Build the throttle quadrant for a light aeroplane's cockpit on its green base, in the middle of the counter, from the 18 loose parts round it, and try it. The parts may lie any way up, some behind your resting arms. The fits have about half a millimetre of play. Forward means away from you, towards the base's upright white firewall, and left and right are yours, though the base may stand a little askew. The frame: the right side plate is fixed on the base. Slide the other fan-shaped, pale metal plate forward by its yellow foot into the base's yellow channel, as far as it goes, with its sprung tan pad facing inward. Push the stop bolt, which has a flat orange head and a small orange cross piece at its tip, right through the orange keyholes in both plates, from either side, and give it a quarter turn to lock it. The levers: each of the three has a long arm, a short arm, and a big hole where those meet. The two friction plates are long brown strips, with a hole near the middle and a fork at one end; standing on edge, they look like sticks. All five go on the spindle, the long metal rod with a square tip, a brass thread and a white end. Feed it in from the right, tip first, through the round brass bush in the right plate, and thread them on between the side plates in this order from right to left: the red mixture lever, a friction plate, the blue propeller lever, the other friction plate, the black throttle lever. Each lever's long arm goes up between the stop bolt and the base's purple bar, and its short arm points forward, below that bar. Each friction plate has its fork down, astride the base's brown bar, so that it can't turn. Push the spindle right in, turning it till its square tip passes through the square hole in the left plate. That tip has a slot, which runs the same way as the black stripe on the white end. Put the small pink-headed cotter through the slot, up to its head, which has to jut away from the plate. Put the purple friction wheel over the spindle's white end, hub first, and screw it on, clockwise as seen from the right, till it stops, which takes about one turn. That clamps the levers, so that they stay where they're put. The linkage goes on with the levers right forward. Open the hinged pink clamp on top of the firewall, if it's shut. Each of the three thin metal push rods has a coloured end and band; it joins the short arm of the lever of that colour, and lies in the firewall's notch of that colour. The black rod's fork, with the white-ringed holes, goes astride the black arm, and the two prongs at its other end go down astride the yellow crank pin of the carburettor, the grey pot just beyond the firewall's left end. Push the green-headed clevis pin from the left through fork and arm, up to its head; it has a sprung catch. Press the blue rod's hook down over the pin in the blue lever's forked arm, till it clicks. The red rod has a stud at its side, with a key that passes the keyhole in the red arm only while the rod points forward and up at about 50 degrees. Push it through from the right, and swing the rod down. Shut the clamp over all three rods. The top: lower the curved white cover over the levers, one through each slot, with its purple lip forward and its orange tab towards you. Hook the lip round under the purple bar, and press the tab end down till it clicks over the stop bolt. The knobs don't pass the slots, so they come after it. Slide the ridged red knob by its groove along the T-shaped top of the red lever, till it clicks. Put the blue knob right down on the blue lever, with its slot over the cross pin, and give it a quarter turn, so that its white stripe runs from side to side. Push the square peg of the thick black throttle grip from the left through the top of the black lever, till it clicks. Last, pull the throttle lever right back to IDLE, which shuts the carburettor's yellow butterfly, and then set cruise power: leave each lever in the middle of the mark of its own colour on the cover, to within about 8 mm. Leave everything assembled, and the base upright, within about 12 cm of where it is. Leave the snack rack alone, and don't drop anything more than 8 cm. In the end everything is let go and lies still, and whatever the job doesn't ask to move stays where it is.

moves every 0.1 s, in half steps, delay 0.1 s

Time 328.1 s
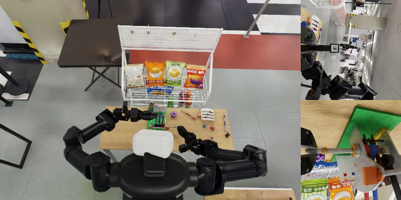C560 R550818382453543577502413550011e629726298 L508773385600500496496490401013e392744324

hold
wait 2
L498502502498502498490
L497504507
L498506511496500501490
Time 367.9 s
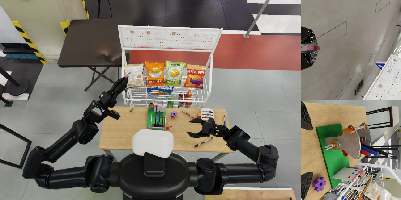C560 R561800375417546532536499593080e632715293 L469683395568464564445533577011e369720288

L567612510493520562490e502390542
L560626505492522565490e513392548
L551630501492524567490e524388554
L540634497490524567490e538390562
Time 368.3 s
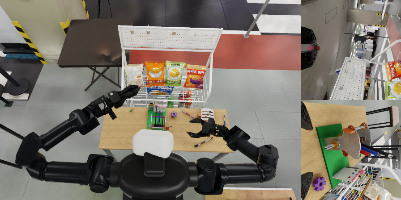C560 R561800375417546532536499593080e632715293 L483708396585504552448512584011e371697298

L531634490490526567490e551396566
L520630488490528565490e564404570
L512622486487528563490e574414572
L505612483487526559490e582424570
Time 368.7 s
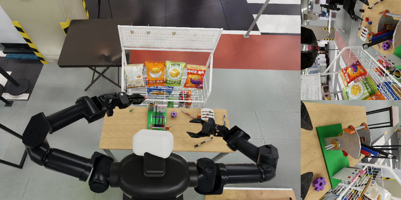C560 R561800375417546532536499593080e632715293 L489739393578554530466496594011e384674313

L500600480490526557490e589436565
L496590478489524553490e593448562
L498578480489522549490e594460558
L501568482492522544490e593470552
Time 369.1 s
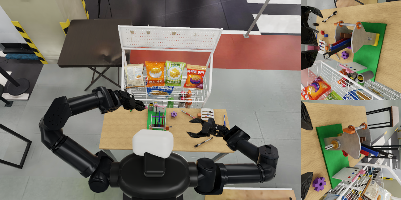C560 R561800375417546532536499593080e632715293 L489759389555583512486494599011e403662326

L503556481493520538490e587480543
L501546482492516534490e578488536
L501538486495514529490e568492528
L504528487496512521490e555496522
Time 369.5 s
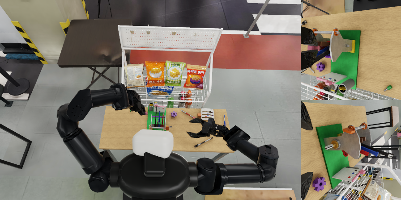C560 R561800375417546532536499593080e632715293 L489768385535594503499497600011e417659334

L502520489497508515490e539498515
L501512496498504509490e524500508
L500504498e509500504
hold
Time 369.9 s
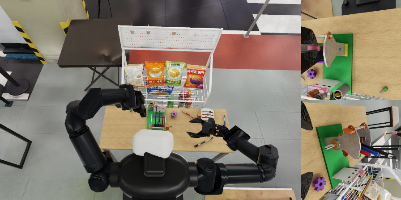C560 R561800375417546532536499593080e632715293 L489771383526596500504499600011e425658337

hold
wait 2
L500530500
L500560500
L497576496
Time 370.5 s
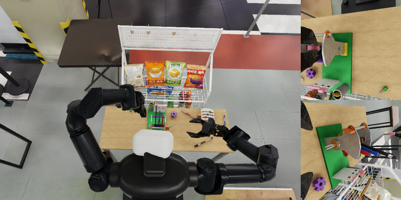C560 R561800375417546532536499593080e632715293 L490775384526596500504499600011e425660338

L497546496
L498546498e492536522
L500562502e491548530
L501576494
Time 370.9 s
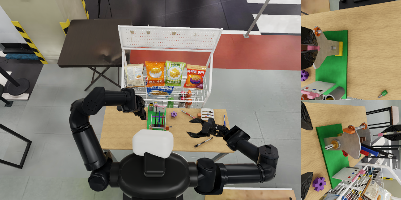C560 R561800375417546532536499593080e632715293 L489787384526597500504499600011e425666343

L503544495
L504538497
L509542502
L508546497e500540520
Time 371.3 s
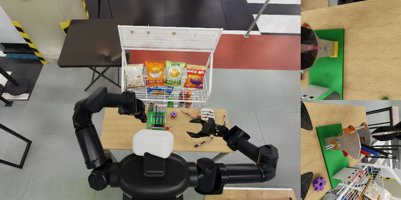C560 R561800375417546532536499593080e632715293 L490797384526596500504499600011e426674348

L506536499e495538515
L514524499
L516516499
L516512499
